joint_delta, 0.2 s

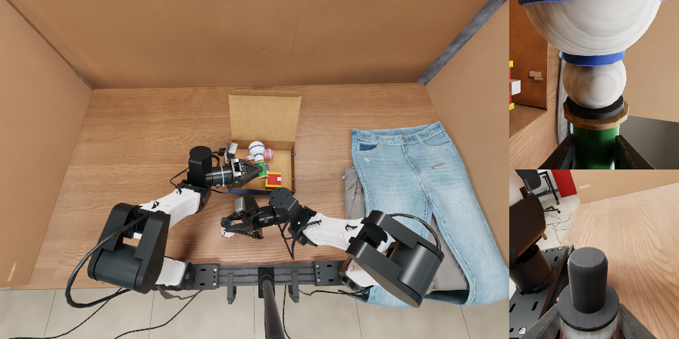R joints 50 94 25 50 -48 2, 141 105 147, -14 97 -21, 96 8 -27, 30. L joints -14 95 33 35 62 -67, 296 15 162, 17 -96 -21, 5 -20 98, 25. Camera 43 25 826, 36 0 -93, -3 -100 -1

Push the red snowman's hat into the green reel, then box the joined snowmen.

R442316530173521601489 L500500500500500500489
